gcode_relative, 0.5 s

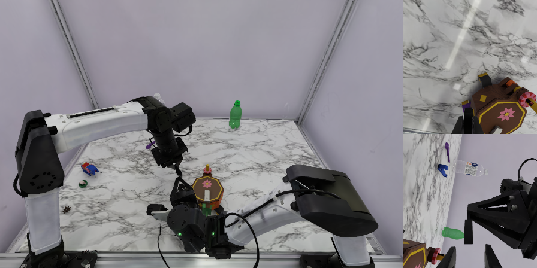R 189 61 149, 96 28 -10, 4 20 98, 24. L 265 86 152, 13 -12 -98, 46 -87 17, 10. Camera -174 1 659, 77 -1 -64, 0 -100 1

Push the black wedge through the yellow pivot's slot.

T1 G91 G1 X0.3 Y0.2 Z-0.3 A0.0 B0.0 C0.0 S23.7
T2 G91 G1 X0.0 Y0.0 Z0.0 A0.2 B0.1 C0.1 S0.4
